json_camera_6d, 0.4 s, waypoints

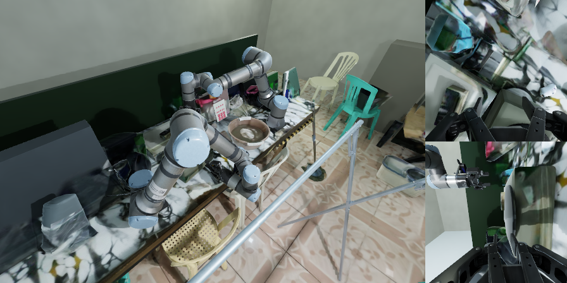R -28 126 1070, -76 -43 48, -1 75 66, 28. L -150 -146 1301, 0 74 67, 98 14 -16, 77. Camera 1720, 1 -75 -67
{"right": {"position": [-0.028, 0.126, 1.070], "rotation": [0.651, -0.500, 0.571, -0.005, 0.749, 0.663], "gripper": 0.028}, "left": {"position": [-0.150, -0.146, 1.301], "rotation": [0.213, -0.653, 0.727, 0.977, 0.143, -0.158], "gripper": 0.077}}

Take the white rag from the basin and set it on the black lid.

{"right": {"position": [-0.035, 0.134, 1.037], "rotation": [0.649, -0.502, 0.572, -0.004, 0.749, 0.663], "gripper": 0.029}, "left": {"position": [0.037, -0.156, 1.315], "rotation": [-0.321, -0.636, 0.701, 0.947, -0.214, 0.240], "gripper": 0.086}}
